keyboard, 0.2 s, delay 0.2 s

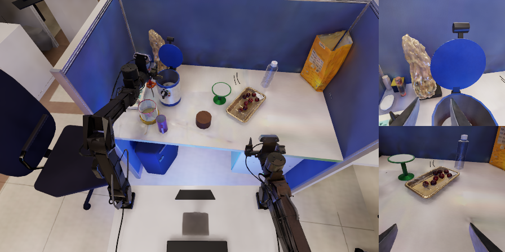R 314 793 412, 5 25 97, 100 -5 -4, 88. L -187 654 746, 33 15 93, 94 -1 -33, 39. Camera 916, -1 85 52, 100 1 0

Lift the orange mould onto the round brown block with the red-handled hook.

L> a19 f31 s18 k2 e2 x3
